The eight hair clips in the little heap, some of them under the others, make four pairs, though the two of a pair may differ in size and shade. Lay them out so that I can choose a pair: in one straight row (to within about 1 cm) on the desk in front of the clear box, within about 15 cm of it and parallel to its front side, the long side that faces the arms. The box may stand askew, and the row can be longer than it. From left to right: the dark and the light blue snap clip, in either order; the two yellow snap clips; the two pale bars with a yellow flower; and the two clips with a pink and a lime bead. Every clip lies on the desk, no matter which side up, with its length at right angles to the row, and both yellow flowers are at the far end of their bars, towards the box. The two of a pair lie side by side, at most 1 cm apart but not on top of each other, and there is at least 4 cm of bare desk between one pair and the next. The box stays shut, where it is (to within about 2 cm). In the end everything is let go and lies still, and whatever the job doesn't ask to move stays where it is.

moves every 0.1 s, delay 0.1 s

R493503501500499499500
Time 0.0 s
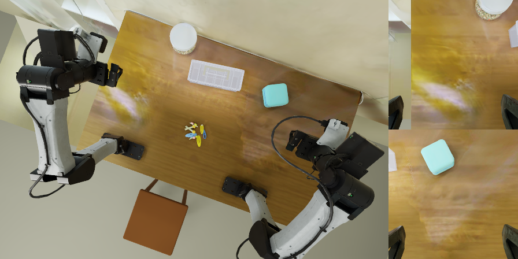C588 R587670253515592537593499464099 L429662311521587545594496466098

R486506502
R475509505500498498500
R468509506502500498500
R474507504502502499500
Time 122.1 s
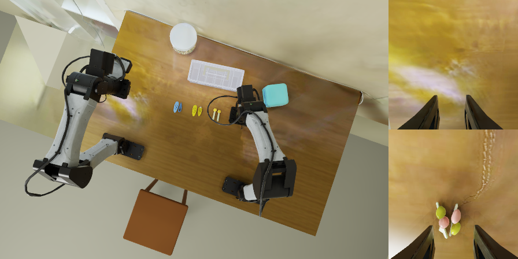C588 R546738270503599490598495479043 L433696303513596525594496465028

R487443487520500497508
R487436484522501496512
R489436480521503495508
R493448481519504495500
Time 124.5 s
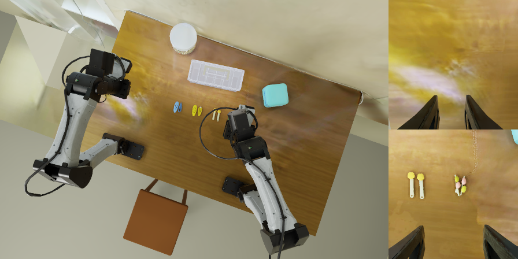C588 R540711263509596526597497478060 L433696303513596525594496465028

hold
hold
hold
hold
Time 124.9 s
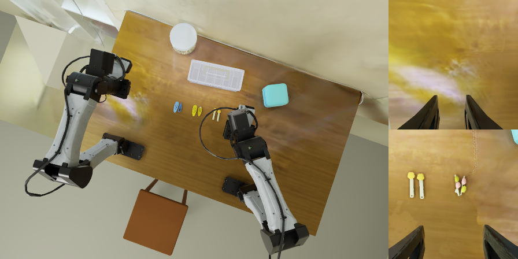C588 R540711263509596526597497478060 L433696303513596525594496465028

done
